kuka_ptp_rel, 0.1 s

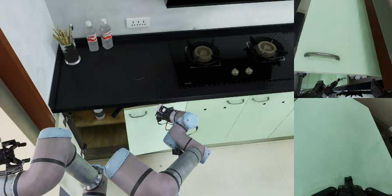R joints 45 -103 138 -139 -44 -69, 492 -208 -102, 64 39 -66, -52 85 0, 0. L joints -6 -102 -88 -139 66 167, 275 469 0, 33 -82 -47, 93 37 0, 87. Camera -262 -51 1083, 59 -7 -80, -11 -99 0

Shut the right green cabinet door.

R: PTP_REL {A1 0.23, A2 0.18, A3 -0.06, A4 -0.39, A5 -0.20, A6 0.57}
R: GRIP(0.0)
L: GRIP(87.6)
